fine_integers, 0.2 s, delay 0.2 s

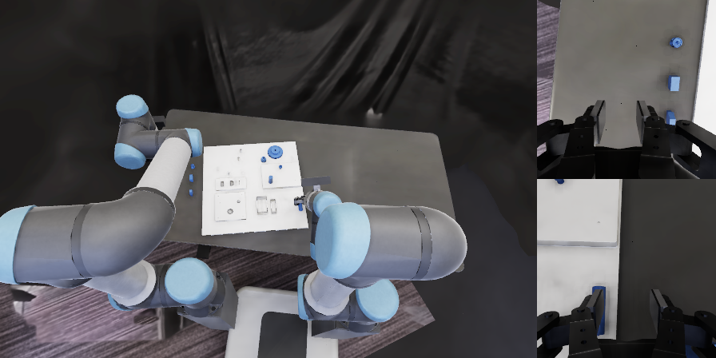R 347 -85 61, 49 8 -87, 19 -98 2, 41. L 399 447 143, 0 0 -100, 17 -99 0, 28. Camera -151 37 1080, 48 3 -87, 8 -100 1
34737,-8463,6054,-29929,-3007,-7966,4075,39903,44738,14317,-31301,-2659,-51,2817

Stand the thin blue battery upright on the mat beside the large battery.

33469,-5800,5486,-29293,-2933,-9099,4070,39908,44738,14327,-31288,-2656,-48,2836
